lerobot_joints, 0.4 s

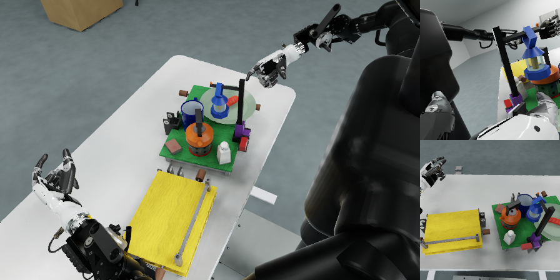R joints 28 -66 28 68 -43 50 39, 320 -277 160, -16 99 5, 92 16 -35, 96, tips -15 88 202, -11 198 203, -29 117 165, -49 121 160, -70 124 156. L joints -50 32 -23 -51 -3 -6 -22, 605 252 196, 56 -68 46, 83 46 -32, 48, tips 19 95 206, 20 173 209, 30 114 157, 51 119 153, 72 124 149. Camera 112 398 697, 33 -55 -77, -86 -51 0
{"right_j1.pos": 28.1, "right_j2.pos": -66.2, "right_j3.pos": 28.0, "right_j4.pos": 68.4, "right_j5.pos": -42.8, "right_j6.pos": 50.1, "right_j7.pos": 39.4, "right_grip.pos": 100, "right_thumb_x.pos": -14.6, "right_thumb_y.pos": 87.6, "right_thumb_z.pos": 202.2, "right_index_x.pos": -11.1, "right_index_y.pos": 198.1, "right_index_z.pos": 202.8, "right_middle_x.pos": -28.6, "right_middle_y.pos": 117.0, "right_middle_z.pos": 164.6, "right_ring_x.pos": -49.4, "right_ring_y.pos": 121.1, "right_ring_z.pos": 159.9, "right_little_x.pos": -69.8, "right_little_y.pos": 124.2, "right_little_z.pos": 155.5, "left_j1.pos": -50.0, "left_j2.pos": 31.6, "left_j3.pos": -23.2, "left_j4.pos": -50.6, "left_j5.pos": -2.8, "left_j6.pos": -5.6, "left_j7.pos": -21.9, "left_grip.pos": 48, "left_thumb_x.pos": 18.6, "left_thumb_y.pos": 95.3, "left_thumb_z.pos": 206.3, "left_index_x.pos": 20.3, "left_index_y.pos": 173.4, "left_index_z.pos": 208.6, "left_middle_x.pos": 30.1, "left_middle_y.pos": 114.2, "left_middle_z.pos": 157.4, "left_ring_x.pos": 51.0, "left_ring_y.pos": 119.1, "left_ring_z.pos": 153.0, "left_little_x.pos": 71.7, "left_little_y.pos": 124.4, "left_little_z.pos": 148.6}

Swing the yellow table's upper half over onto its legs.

{"right_j1.pos": 28.1, "right_j2.pos": -66.2, "right_j3.pos": 28.0, "right_j4.pos": 68.4, "right_j5.pos": -42.8, "right_j6.pos": 50.1, "right_j7.pos": 39.4, "right_grip.pos": 100, "right_thumb_x.pos": -14.6, "right_thumb_y.pos": 87.6, "right_thumb_z.pos": 202.2, "right_index_x.pos": -11.1, "right_index_y.pos": 198.1, "right_index_z.pos": 202.8, "right_middle_x.pos": -28.6, "right_middle_y.pos": 117.0, "right_middle_z.pos": 164.6, "right_ring_x.pos": -49.4, "right_ring_y.pos": 121.1, "right_ring_z.pos": 159.9, "right_little_x.pos": -69.8, "right_little_y.pos": 124.2, "right_little_z.pos": 155.5, "left_j1.pos": -46.4, "left_j2.pos": 53.5, "left_j3.pos": -15.1, "left_j4.pos": -73.7, "left_j5.pos": 10.8, "left_j6.pos": 0.6, "left_j7.pos": -19.9, "left_grip.pos": 47, "left_thumb_x.pos": 18.6, "left_thumb_y.pos": 95.3, "left_thumb_z.pos": 206.3, "left_index_x.pos": 20.3, "left_index_y.pos": 173.4, "left_index_z.pos": 208.6, "left_middle_x.pos": 30.1, "left_middle_y.pos": 114.2, "left_middle_z.pos": 157.4, "left_ring_x.pos": 51.0, "left_ring_y.pos": 119.1, "left_ring_z.pos": 153.0, "left_little_x.pos": 71.7, "left_little_y.pos": 124.4, "left_little_z.pos": 148.6}
